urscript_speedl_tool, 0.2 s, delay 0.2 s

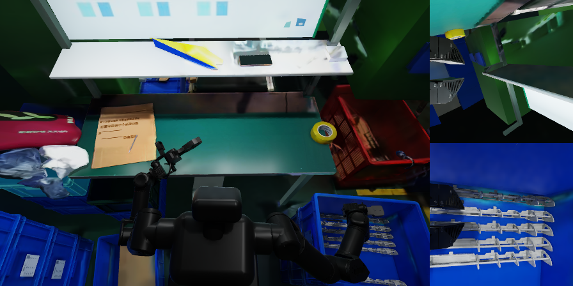R 763 1336 268, 36 93 -3, -4 -2 -100, 23. L -78 985 595, 84 -25 48, -7 -93 -35, 24. Camera 1182, 0 86 51, 100 0 0

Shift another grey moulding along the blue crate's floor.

speedl(in_tool([0.003, -0.009, 0.024, 0.01, 0.00, 0.06]), a=5) # right
rq_move(199) # right
speedl(in_tool([-0.014, 0.003, 0.023, -0.09, 0.00, -0.03]), a=5) # left
rq_move(198) # left
